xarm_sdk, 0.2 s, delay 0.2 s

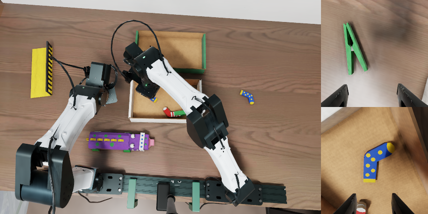R 351 70 76, 4 -2 -100, 90 -44 4, 34. L 314 248 98, 38 15 -91, 28 -96 -4, 49. Camera 10 23 925, 31 1 -95, 6 -100 1
right.set_servo_cartesian([351.2, 70.3, 76.0, 177.6, 0.0, 63.7])
right.set_gripper_position(316)
left.set_servo_cartesian([314.0, 248.1, 98.0, -177.4, -23.8, 15.5])
left.set_gripper_position(460)

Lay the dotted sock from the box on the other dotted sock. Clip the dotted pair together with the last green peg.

right.set_servo_cartesian([349.1, 72.0, 55.3, 180.7, 1.2, 61.8])
right.set_gripper_position(310)
left.set_servo_cartesian([315.4, 270.9, 76.1, -179.3, -24.0, 31.0])
left.set_gripper_position(463)
